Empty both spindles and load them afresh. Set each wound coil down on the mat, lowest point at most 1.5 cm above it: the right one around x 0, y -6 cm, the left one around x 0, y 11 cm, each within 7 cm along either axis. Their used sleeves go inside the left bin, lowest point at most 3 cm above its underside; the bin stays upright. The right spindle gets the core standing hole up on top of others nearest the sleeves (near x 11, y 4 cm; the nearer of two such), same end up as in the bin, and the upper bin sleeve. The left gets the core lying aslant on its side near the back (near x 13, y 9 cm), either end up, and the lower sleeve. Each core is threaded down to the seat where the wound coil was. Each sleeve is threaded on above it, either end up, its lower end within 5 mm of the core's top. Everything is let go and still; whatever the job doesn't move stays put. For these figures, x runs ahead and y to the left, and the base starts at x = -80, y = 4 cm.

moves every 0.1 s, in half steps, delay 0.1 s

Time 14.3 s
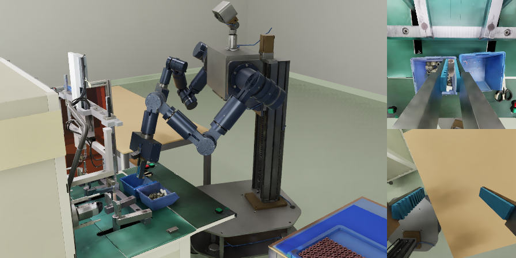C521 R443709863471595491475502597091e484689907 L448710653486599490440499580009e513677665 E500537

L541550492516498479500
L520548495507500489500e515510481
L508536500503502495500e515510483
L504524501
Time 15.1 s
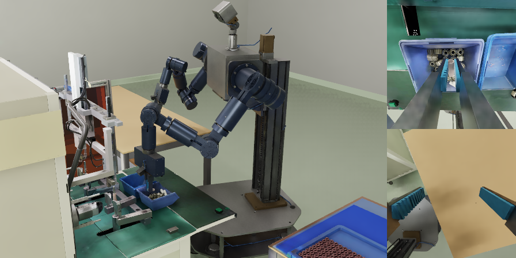C521 R443709863471595491475502597091e484689907 L455722651498600498439500580009e515678661 E500537

hold
L499506502
L499514502
L500526500
L498534499
L500530500
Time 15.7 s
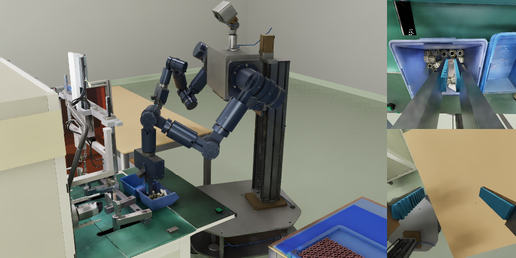C521 R443709863471595491475502597091e484689907 L454726651498600499439500580009e516680661 E500537

L500522500
L500514500
L500508500
L500504500
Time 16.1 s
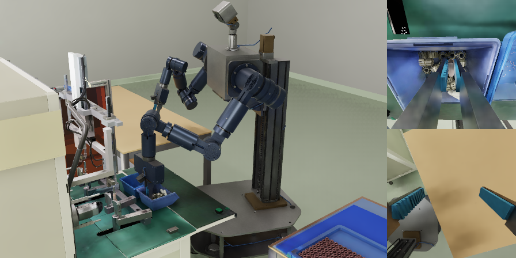C521 R443709863471595491475502597091e484689907 L454730651498600499439500580009e517681661 E500537

hold
hold
hold
L502500501500500500514
L500500500500500500514
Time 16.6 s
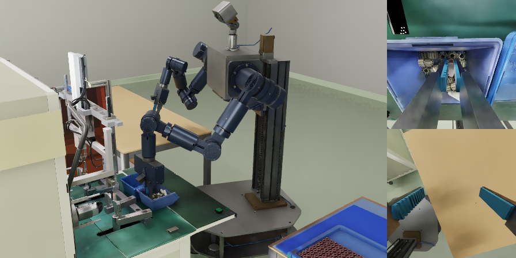C521 R443709863471595491475502597091e484689907 L454730651498600499440500580014e518681661 E500537

hold
hold
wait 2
L500494500
L500488500
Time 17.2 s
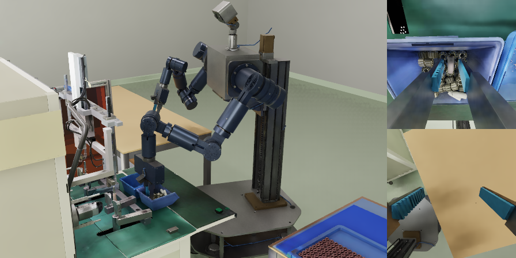C521 R443709863471595491475502597091e484689907 L454730651498600498439500580023e517680661 E500537

L500466500
L499448502
L484440506494500509500
L469438508490500516500
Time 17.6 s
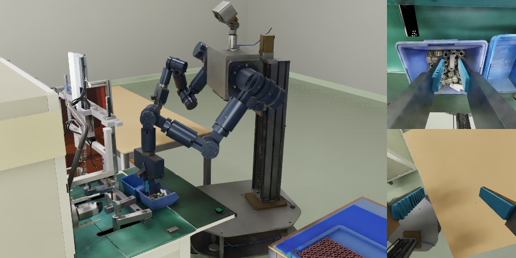C521 R443709863471595491475502597091e484689907 L453720651495600496440500580023e515679662 E500537

L449454513483502526500
L433470519476504537500
L425482523472504542500
L421486524472504542500
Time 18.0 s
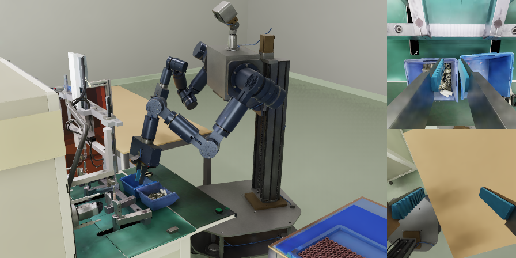C521 R443709863471595491475502597091e484689907 L439712654470593479441499581023e516681665 E500537

L420488526470504544500
L420486526470504544500
L419486526470504544500e526524503
L419486526470504544500
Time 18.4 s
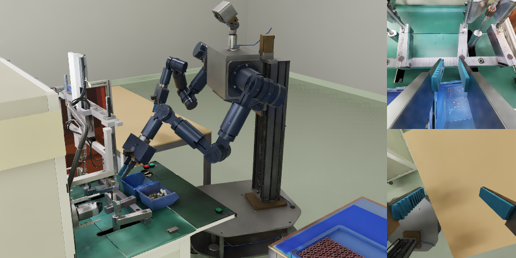C521 R443709863471595491475502597091e484689907 L421708660441571462444497582023e522688668 E500537

L420484526468506543500
L420482526470504544500
L424490519473504538500
L429498510475504533500
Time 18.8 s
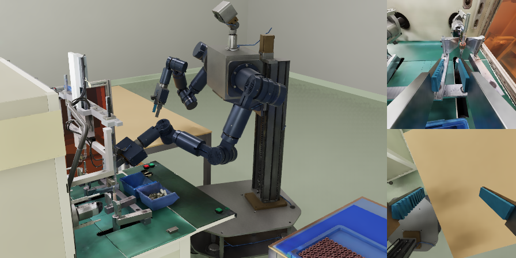C521 R443709863471595491475502597091e484689907 L404705664422539451446498584023e523689670 E500537

L438506498484502521500
L447514488491502510500
L461514483495500505500
L470508482
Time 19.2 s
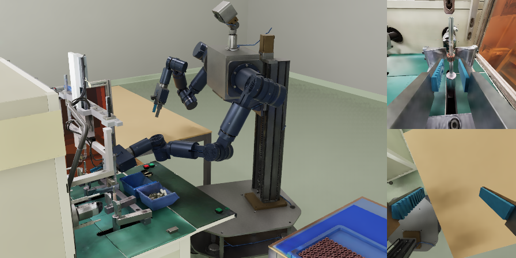C521 R443709863471595491475502597091e484689907 L393708662419527448447500585023e519686671 E500537

L479506486
L486502490
L489502493
L493500496
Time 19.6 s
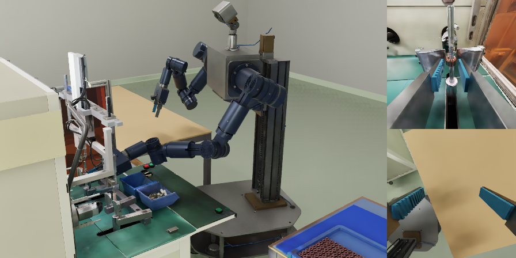C521 R443709863471595491475502597091e484689907 L389709660418526449447500585023e516684671 E500537

hold
hold
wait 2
L500500500500500500495
L500500500500500500495
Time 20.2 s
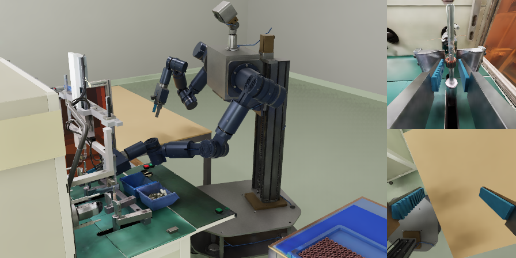C521 R443709863471595491475502597091e484689907 L389709660418526449447500585021e515683671 E500537

L500500500502500501490
L500500500502500501490
L500500500500500500492
L500500500500500500495
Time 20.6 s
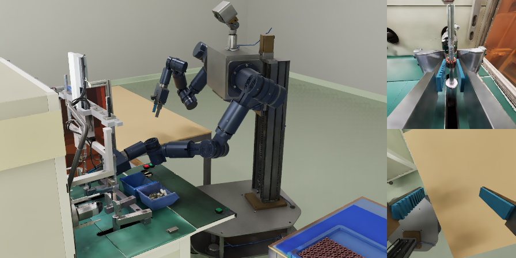C521 R443709863471595491475502597091e484689907 L389709660418526449447500585016e515683671 E500537

L500500500500500500495
L500494500500500500505
L500490500
L500476500
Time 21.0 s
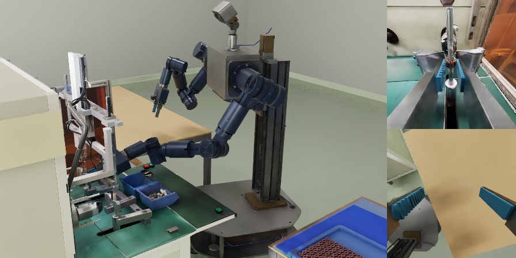C521 R443709863471595491475502597091e484689907 L389708660418526449447500585017e515683671 E500537

L500462500
L500454500
L500448500
L500450500
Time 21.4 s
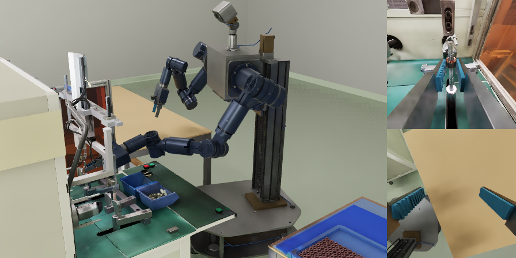C521 R443709863471595491475502597091e484689907 L389698660418526449447500585017e515682670 E500537

L500448500
L500454500
L500462500
L507472506
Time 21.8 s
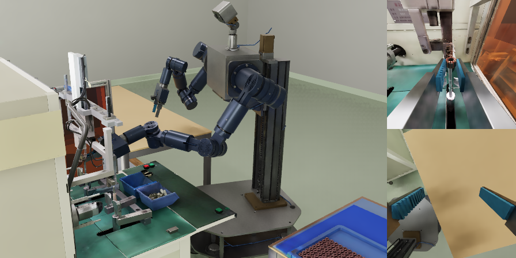C521 R443709863471595491475502597091e484689907 L389689661418526449447500585017e514682670 E500537

L514482510
L536496522501504498500
L556506532501506496500
L576524539502510492500
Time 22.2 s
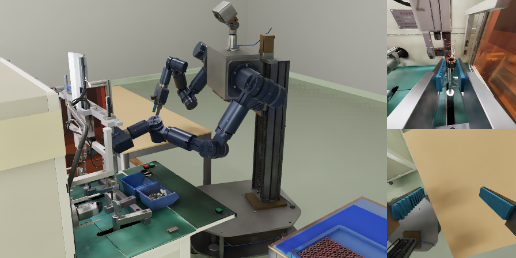C521 R443709863471595491475502597091e484689907 L396686665417527451449500586017e518685668 E500537

L591536545503516488500
L600542545506520485500
L605548542505522481500
L607550543505524481500
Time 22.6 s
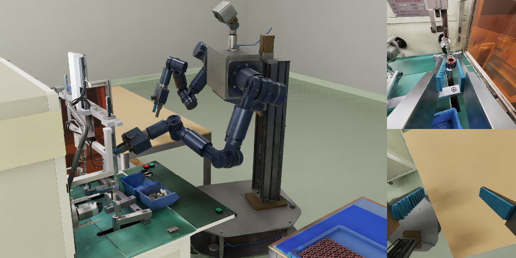C521 R443709863471595491475502597091e484689907 L416694675414537465463502593017e533694665 E500537

L606550545507526481500e591540493
L606548545505526481500e595538502
L606548545507524481500
L604548544507522483500
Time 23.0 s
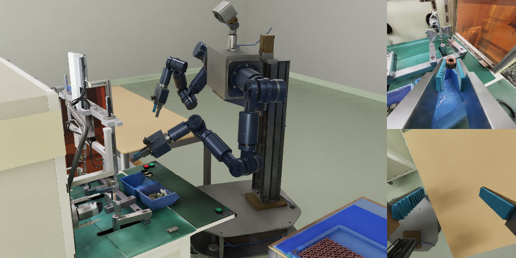C521 R443709863471595491475502597091e484689907 L436702684415549481479502598017e549700662 E500537

L602552544505522483500e589518501
L589558538504518486500e595516515
L574566534503512488500
L554570529502508494500
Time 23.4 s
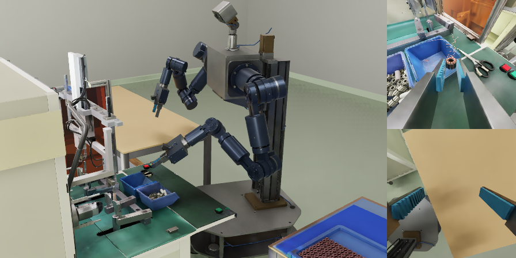C521 R443709863471595491475502597091e484689907 L456714693419559495494500600017e567703662 E500537

L537572522e581502524
L525566515e567504535
L518554511
L509538505
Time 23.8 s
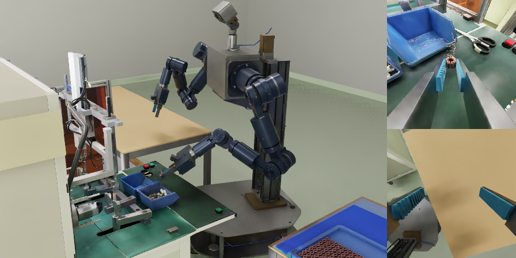C521 R443709863471595491475502597091e484689907 L464729697420560497497500600017e582704665 E500537

L502526501
L500514500e513502520
L500508500e514502524
L502506501
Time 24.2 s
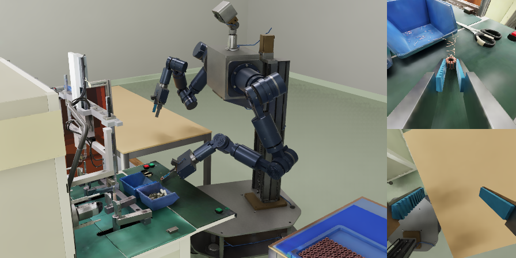C521 R443709863471595491475502597091e484689907 L464733697420560497497500600017e585703666 E500537

hold
hold
hold
hold
L500500500501500498514
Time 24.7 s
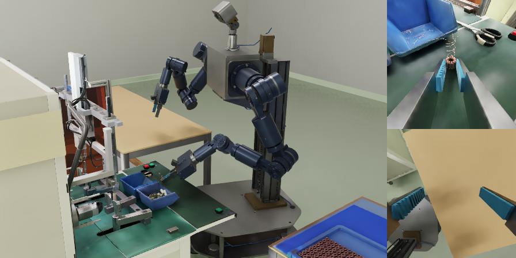C521 R443709863471595491475502597091e484689907 L464733697420560497496500600017e586703668 E500537

L500500500501500498506
hold
hold
hold
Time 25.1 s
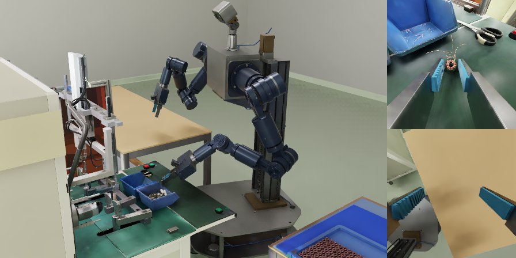C521 R443709863471595491475502597091e484689907 L465733697420560497497500600023e586704667 E500537

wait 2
L502494501
L502490501
L504470501
L506450500
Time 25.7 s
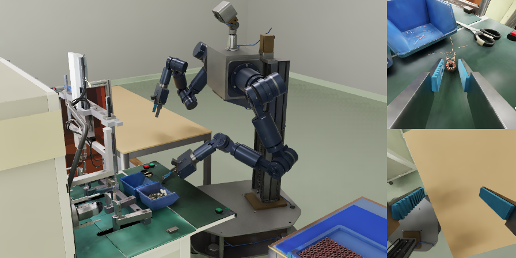C521 R443709863471595491475502597091e484689907 L465730697420560497497500600023e585704668 E500537

L503438490500502500500e491506516
L499430481499506502500e482506512
L492448454501510502500
L484466429501516502500
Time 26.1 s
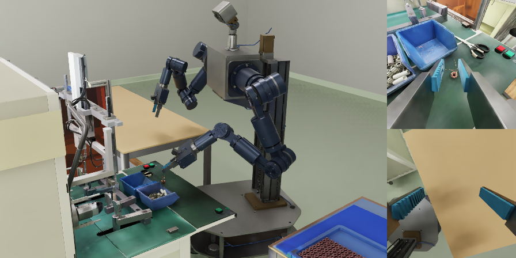C521 R443709863471595491475502597091e484689907 L465717692420560501501500600023e583701663 E500537

L477484407499522502500
L475500394499524504500
L476508394499524504500
L479510401499522504500e511374366
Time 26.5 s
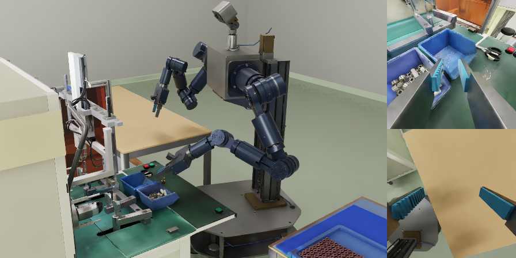C521 R443709863471595491475502597091e484689907 L459716671420557515518499598023e584688636 E500537

L486520430499514502500
L491528456499508502500
L497524481
L500518494e498492493
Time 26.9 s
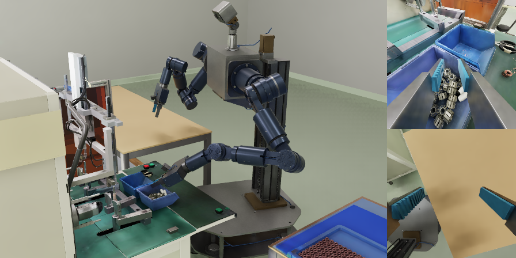C521 R443709863471595491475502597091e484689907 L457720661420556521526500597023e585674621 E500537

L500510500e497496495
hold
hold
hold
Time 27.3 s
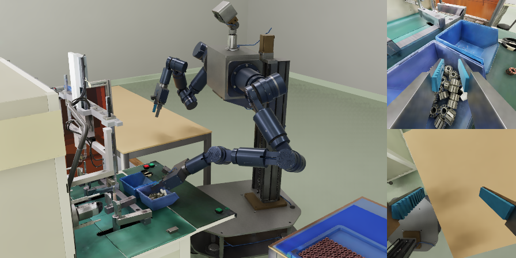C521 R443709863471595491475502597091e484689907 L457722660420556521526500597023e585673621 E500537

L502506501
L501512502
L503522503
L505530505
L503526503
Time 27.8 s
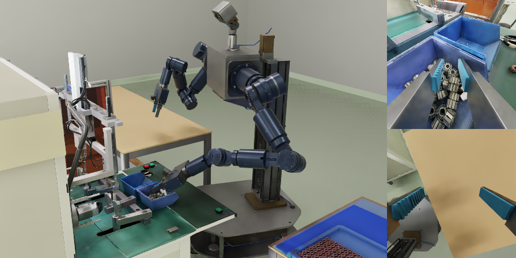C521 R443709863471595491475502597091e484689907 L458725661420556521526500597023e586674622 E500537

L501520502e499504502
L499512502
L500508500
hold
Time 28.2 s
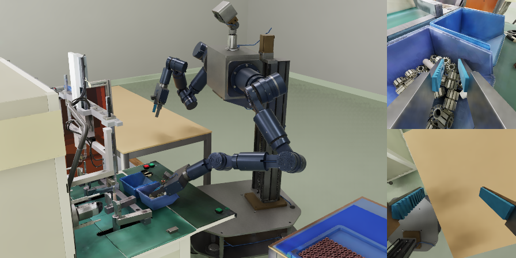C521 R443709863471595491475502597091e484689907 L458729661420556521526500597023e586676623 E500537

hold
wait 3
L500500500500502500495
L500500500501502498495
L500500500500500500492
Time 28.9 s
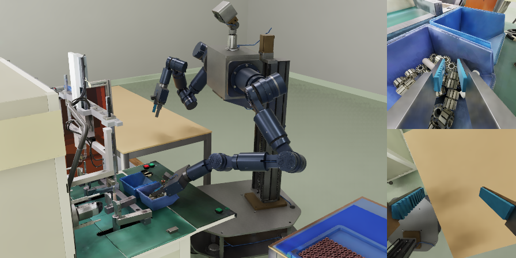C521 R443709862471595491475502597091e484689907 L458729661420556522526500596019e586676623 E500537

L500500500500500500492
L502502501501500498493
L500500500500500500495
L500500500500500500495
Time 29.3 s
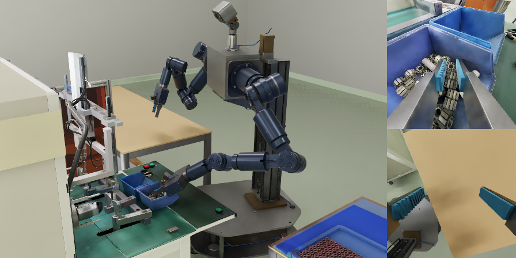C521 R443709862471595491475502597091e484689907 L458729661420556522526500596016e586675623 E500537

L500500500500500500506
hold
hold
hold
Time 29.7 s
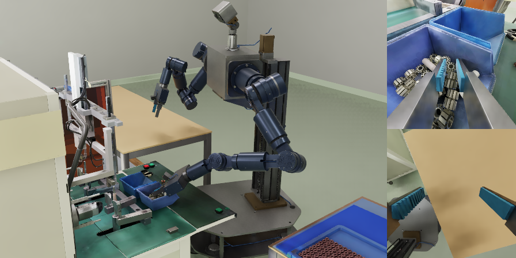C521 R443709862471595491475502597091e484689907 L458729661420556522526500596016e586675623 E500537

L500494500
L500490500
L498470499
L498452499
L484440500499494504500
L468432502498488506500
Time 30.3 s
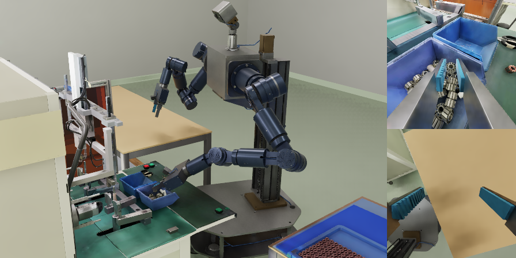C521 R443709862471595491475502597091e484689907 L457720661420556520525500597016e584675622 E500537

L448438502500480508500
L433450503499476512500
L422454506498474514500
L418454505498472514500
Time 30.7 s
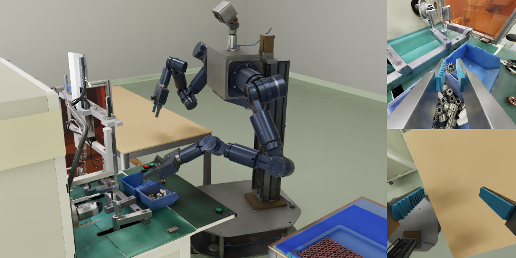C521 R443709862471595491475502597091e484689907 L444709662413550506508503600016e574686633 E500537

L419454507498470514500
L419454507498470516500
L420456505498472516500
L419456507498472514500
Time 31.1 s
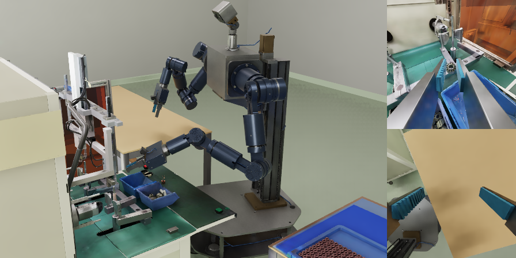C521 R443709862471595491475502597091e484689907 L427700663410540485485504599016e556698653 E500537

L421456508498472514500
L421454508498472514500
L421454508498472514500
L421454508498472514500
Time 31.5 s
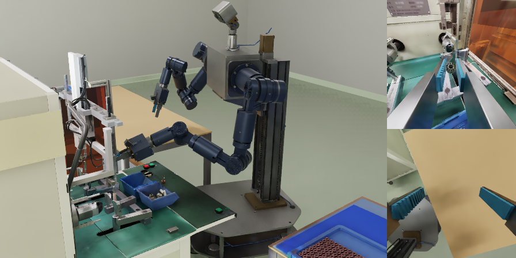C521 R443709862471595491475502597091e484689907 L410691664412531465464502593016e538698672 E500537

L425462502499474512500
L427460501499478512500
L443470495498486508500
L457476490498492506500
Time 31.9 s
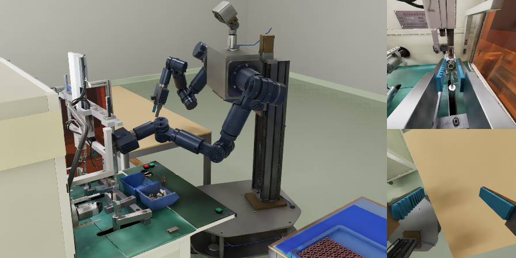C521 R443709863471595491475502597091e484689907 L395684664416524451449500586016e523691682 E500537

L472486490
L486494492
L495496497
hold
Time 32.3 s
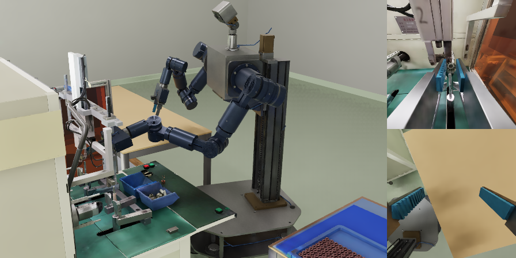C521 R443709863471595491475502597091e484689907 L391683662417522449447500585016e519687683 E500537

hold
hold
L502504501
L504508499
L506516500
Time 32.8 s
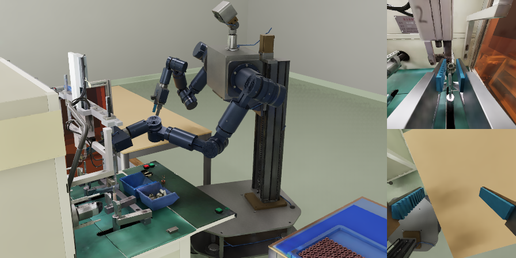C521 R443709863471595491475502597091e484689907 L391683662417523449448499585016e519688683 E500537

L506522500
L501520496
L495514495
L495508497
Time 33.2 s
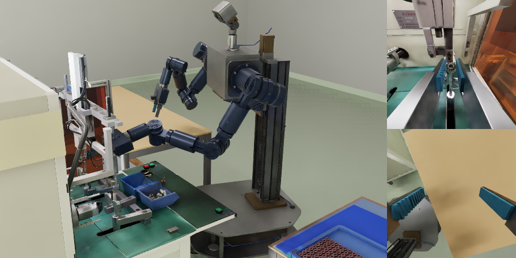C521 R443709863471595491475502597091e484689907 L392688662417523449448499585016e520689683 E500537

L497504497
hold
hold
hold
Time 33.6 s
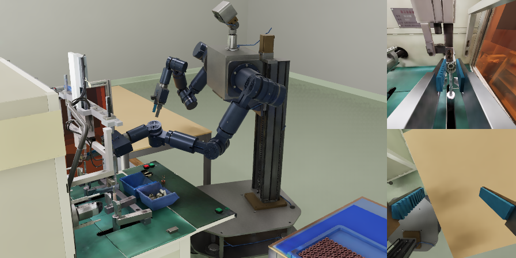C521 R443709863471595491475502597091e484689907 L391688662417523449448499585016e520688682 E500537

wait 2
L498500499
L495502495
L493504494
L493506494
L493506496
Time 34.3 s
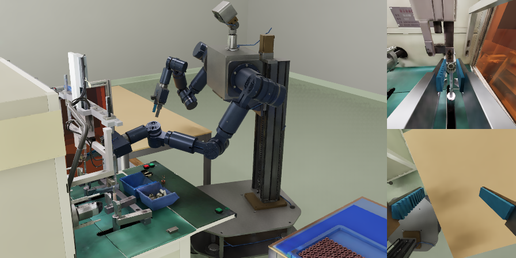C521 R443709863471595491475502597091e484689907 L390689661417523449448499585016e519688682 E500537

L495506497501500496500
L497506497504500493500
L497506497510500484500
L499506498515500475500
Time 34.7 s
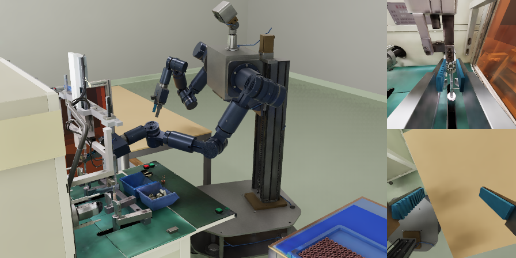C521 R443709863471595491475502597091e484689907 L389690660418530450448500586016e517685682 E500537

L498508499517498476500
L498508499516498479500
L498504499510500486500
L499504502504500493500
